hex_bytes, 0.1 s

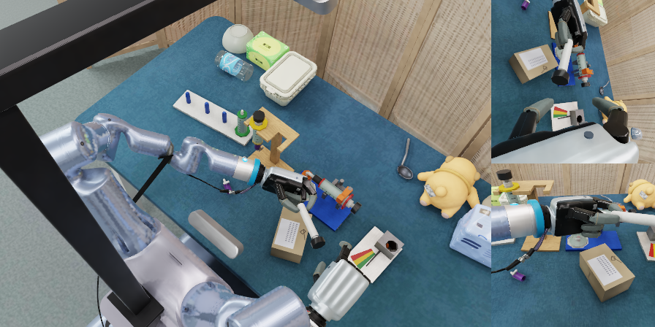R 187 942 328, 10 61 79, 60 -67 44, 54, tips 3 62 133, 5 137 141, -7 87 84, -25 86 81, -44 91 80. L 137 1003 462, 31 -14 -94, 93 23 27, 17, tips -1 73 134, 1 115 142, 11 83 87, 29 84 82, 48 90 80. Camera 1196, 0 86 51, 100 0 0

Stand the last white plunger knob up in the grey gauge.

8008008008008008007AC8008008008008008008008008008008008008008008007EF82081A8087BA7FEFFF800800800800800800800800800800800800800800800
